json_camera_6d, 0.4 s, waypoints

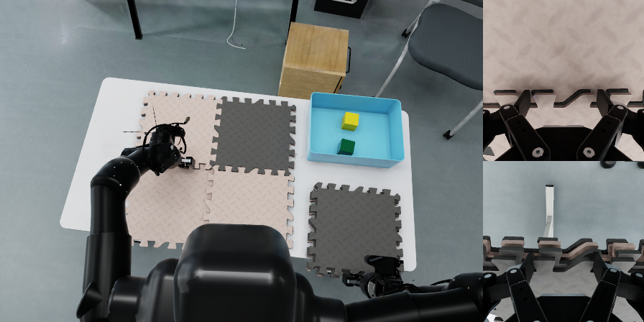R 374 364 1133, 1 11 99, -100 -9 2, 72. L -234 17 1281, -1 22 97, -100 -9 1, 84. Camera 1219, 2 -36 -93
{"right": {"position": [0.374, 0.364, 1.133], "rotation": [-0.096, 0.990, -0.105, -0.995, -0.094, 0.022], "gripper": 0.072}, "left": {"position": [-0.234, 0.017, 1.281], "rotation": [-0.086, 0.971, -0.222, -0.996, -0.086, 0.008], "gripper": 0.084}}

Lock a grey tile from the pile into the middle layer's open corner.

{"right": {"position": [0.373, 0.344, 1.090], "rotation": [-0.089, 0.991, -0.100, -0.996, -0.088, 0.015], "gripper": 0.060}, "left": {"position": [-0.234, 0.017, 1.281], "rotation": [-0.086, 0.971, -0.223, -0.996, -0.087, 0.009], "gripper": 0.085}}
